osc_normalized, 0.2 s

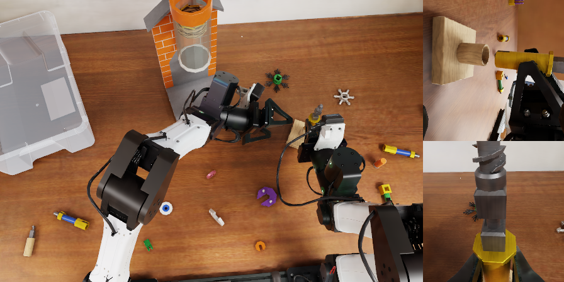R 359 -248 110, 96 2 -26, 2 -100 0, 22. L 361 -163 94, -13 -93 -33, -5 -33 94, 99. Camera 23 29 893, 37 -3 -93, -8 -100 0

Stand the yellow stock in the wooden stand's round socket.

[-0.002, -0.004, -0.018, 0.004, -0.011, -0.001, 0.78, -0.003, -0.002, -0.002, 0.003, 0.008, 0.002, -0.99]
